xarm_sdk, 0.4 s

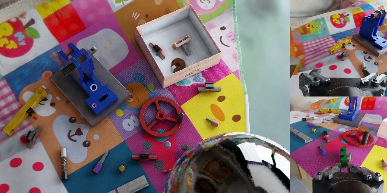R 215 -167 17, 66 55 -51, 66 -75 5, 16. L 300 330 135, 79 -23 -57, -27 -96 3, 102. Camera 33 93 1113, 35 -15 -92, -40 -92 0
right.set_servo_cartesian([214.6, -167.2, 16.6, 174.3, -59.3, 46.3])
right.set_gripper_position(130)
left.set_servo_cartesian([300.1, 330.0, 135.2, 177.3, -55.4, -13.3])
left.set_gripper_position(834)

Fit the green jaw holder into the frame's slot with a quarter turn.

right.set_servo_cartesian([220.8, -161.6, 47.7, 170.8, -61.5, 50.0])
right.set_gripper_position(0)
left.set_servo_cartesian([302.9, 287.9, 140.2, 150.8, -59.5, 1.5])
left.set_gripper_position(605)
